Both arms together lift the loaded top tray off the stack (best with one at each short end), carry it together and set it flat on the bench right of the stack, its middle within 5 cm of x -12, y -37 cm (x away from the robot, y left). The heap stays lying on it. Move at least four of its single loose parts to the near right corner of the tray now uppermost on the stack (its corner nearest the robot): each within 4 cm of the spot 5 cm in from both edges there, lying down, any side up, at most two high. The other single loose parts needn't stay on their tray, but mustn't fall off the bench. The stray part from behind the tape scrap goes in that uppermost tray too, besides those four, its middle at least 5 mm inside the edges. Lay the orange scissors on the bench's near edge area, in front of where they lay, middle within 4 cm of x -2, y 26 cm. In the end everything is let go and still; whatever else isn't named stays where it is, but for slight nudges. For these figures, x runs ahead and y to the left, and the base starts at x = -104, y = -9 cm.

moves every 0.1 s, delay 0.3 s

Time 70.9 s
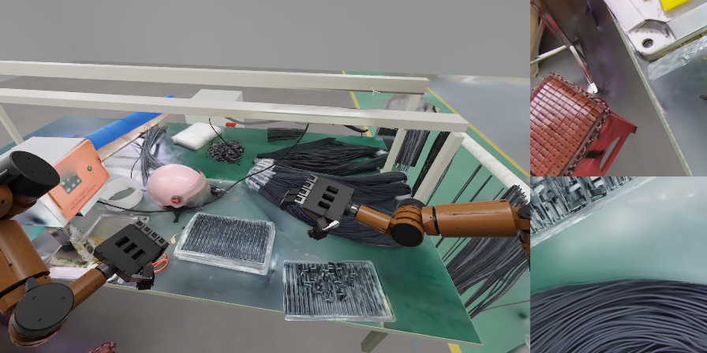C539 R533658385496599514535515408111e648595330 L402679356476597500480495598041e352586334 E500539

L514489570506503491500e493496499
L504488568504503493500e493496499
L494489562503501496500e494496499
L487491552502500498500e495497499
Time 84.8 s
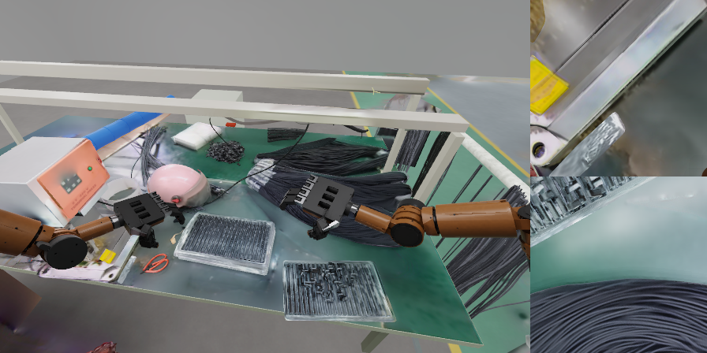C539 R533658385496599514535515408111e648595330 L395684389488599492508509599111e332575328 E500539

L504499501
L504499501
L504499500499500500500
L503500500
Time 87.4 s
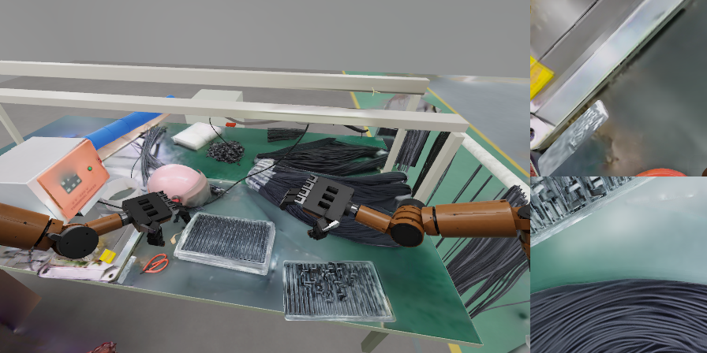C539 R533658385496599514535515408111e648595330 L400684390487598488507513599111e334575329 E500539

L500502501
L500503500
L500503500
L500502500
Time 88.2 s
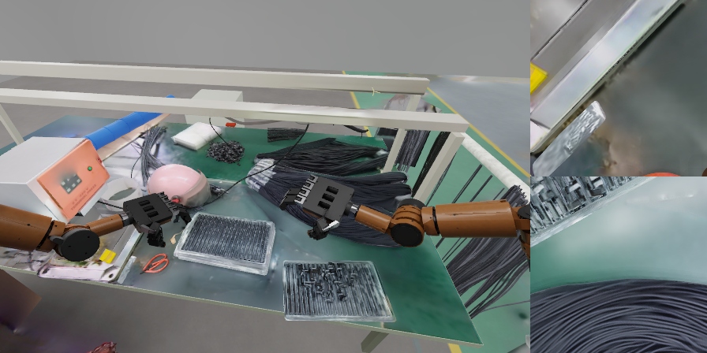C539 R533658385496599514535515408111e648595330 L400686390488598487508514599111e334577329 E500539

L500503500
hold
L501501499
L501502500
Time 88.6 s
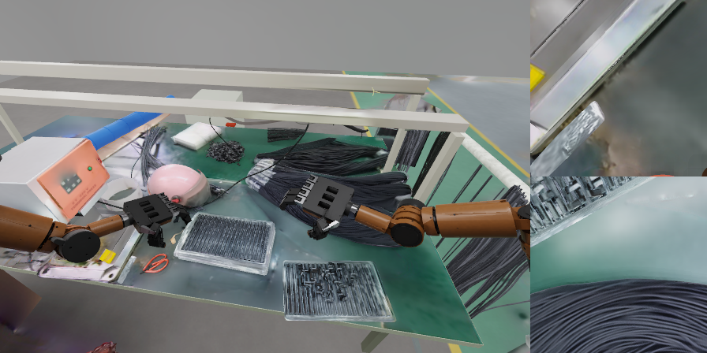C539 R533658385496599514535515408111e648595330 L400687391488598487508514599111e335578329 E500539

L500502500
L500502500
L500503500
L500503500
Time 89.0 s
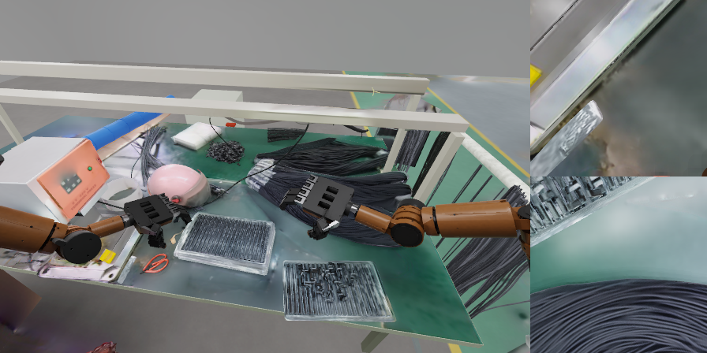C539 R533658385496599514535515408111e648595330 L400688390488598487508514599111e335579329 E500539

L500502500
L500502499
L500502499
L500502500
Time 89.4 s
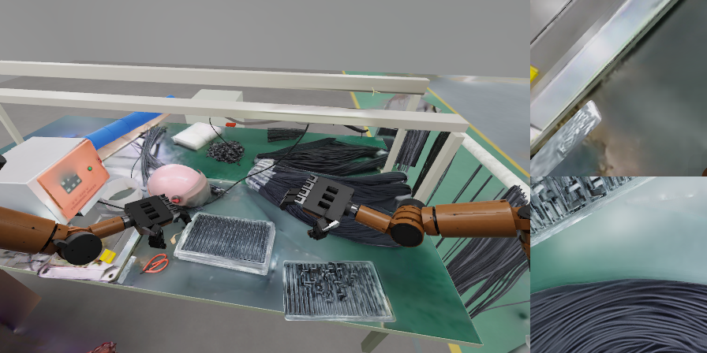C539 R533658385496599514535515408111e648595330 L400689391488598487508514599111e336579329 E500539

L500502500
L501503500
L500500500
L500500500
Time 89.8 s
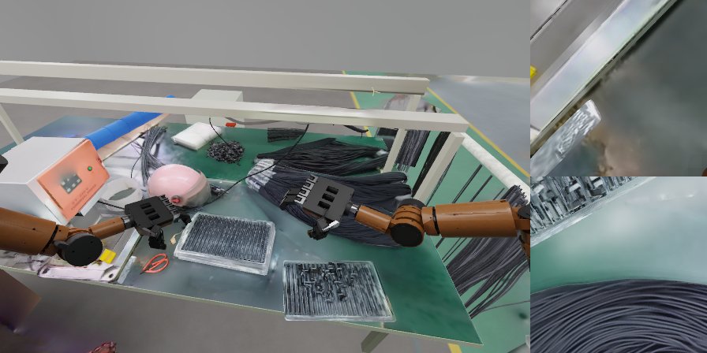C539 R533658385496599514535515408111e648595330 L400690390488598487508514599111e336580329 E500539

hold
hold
hold
hold
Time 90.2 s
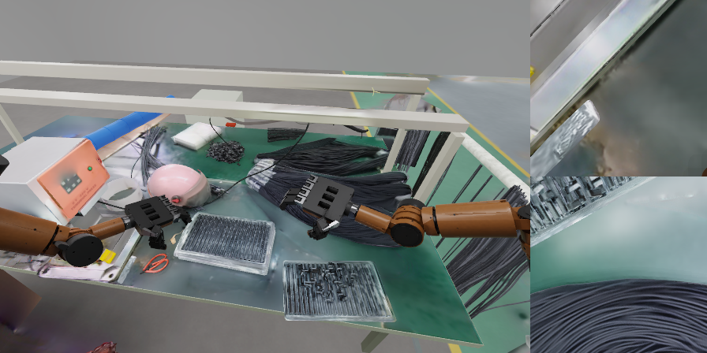C539 R533658385496599514535515408111e648595330 L400690391488598487508514599111e336580329 E500539

L499500499501500502500
L497501498502500505500
L497500498502499506500
L497498499501500506500
L497497499500500505500
L497497499501500506500
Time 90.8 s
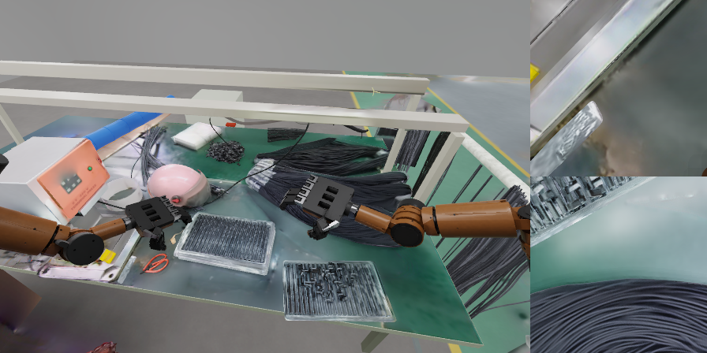C539 R533658385496599514535515408111e648595330 L400691390484598489508513599112e336580329 E500539

L497498499501500503500
L497499499
L494501498
L494500497
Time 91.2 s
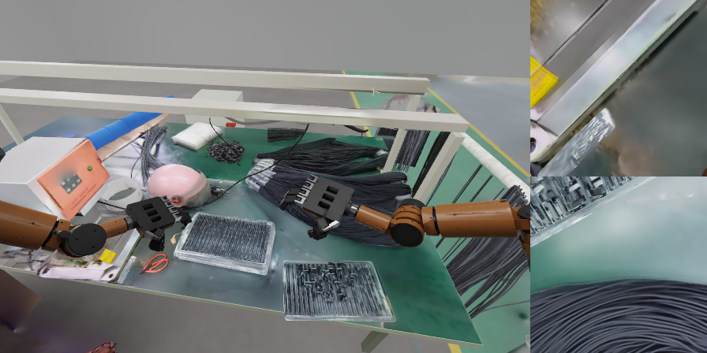C539 R533658385496599514535515407111e648595330 L398690390474596491506511599111e337576331 E500539

L493500497499500500500
L492500497
L492500496499500499500
L492501496
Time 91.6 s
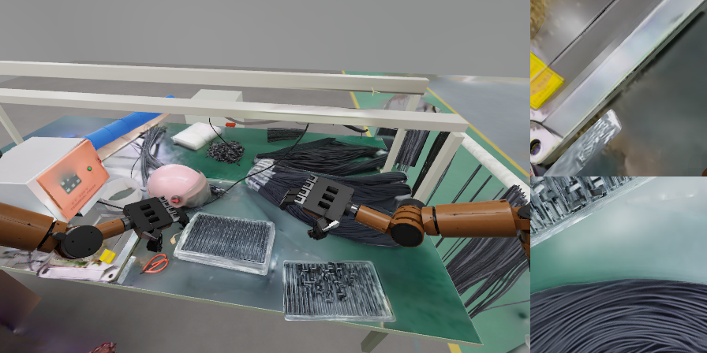C539 R533658385496599514535515408111e648595330 L396690389475596490506512599111e335576330 E500539

L490501496499500498500
L489501495498499496500
L488502496498499496500
L489501496498500496500
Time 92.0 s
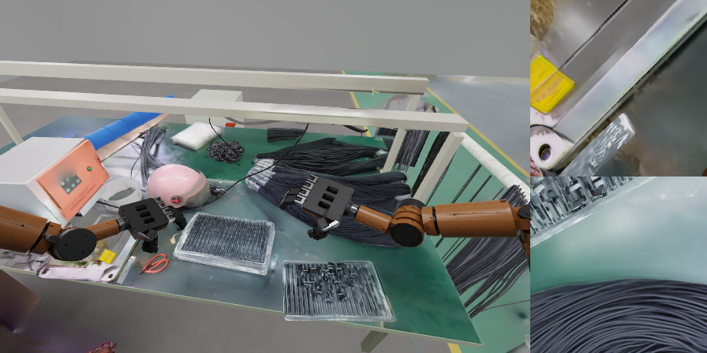C539 R533658385496599514535515408111e648595330 L393690387477597489507513599111e333575329 E500539

L489501495
L489501495
L490501495
L491501495
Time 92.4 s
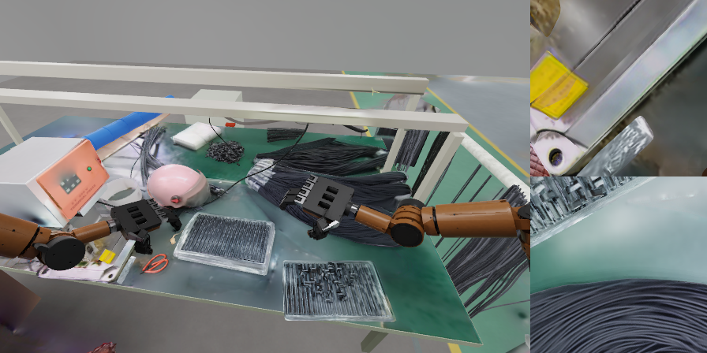C539 R533658385496599514535515408111e648595330 L389690385483598486507516599112e330576326 E500539

L491501495499499500500
L490501495
L494500497
L495500498
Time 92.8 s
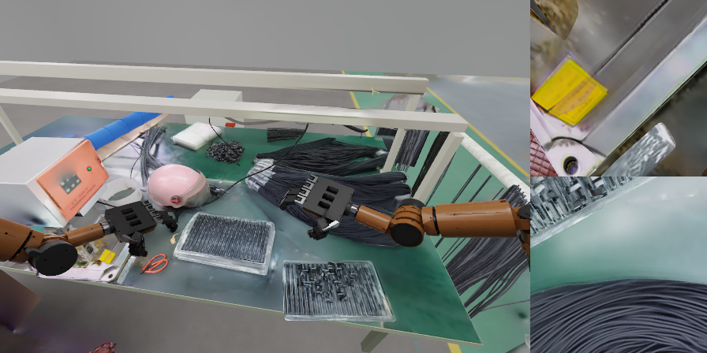C539 R533658385496599514535515408111e648595330 L385690383483598486507516599112e328575325 E500539

L493500497
L494500497
L495500497
L498497499
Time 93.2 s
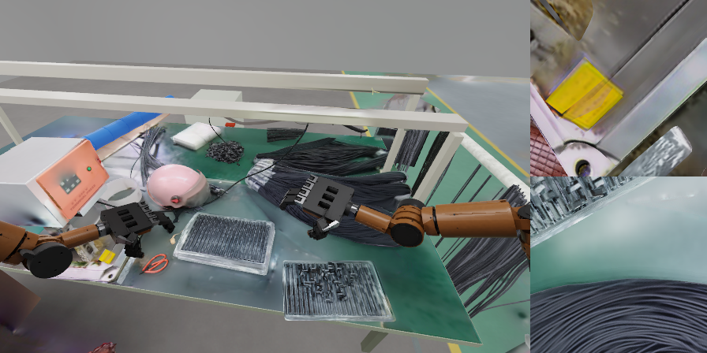C539 R533658385496599514535515408111e648595330 L382690381484597485506517598112e327574324 E500539

L502493501500499500500
L503485501500497500500
L503480500500495500500
L502488500
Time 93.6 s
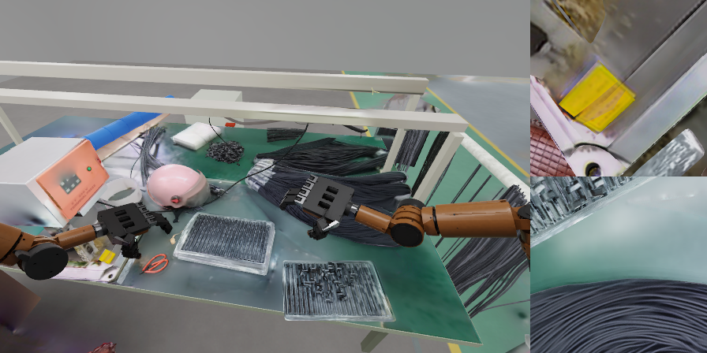C539 R533658385496599514535515408111e648595330 L381689380483597484506517598111e325573324 E500539

L501497500
hold
L500501500
L500500500
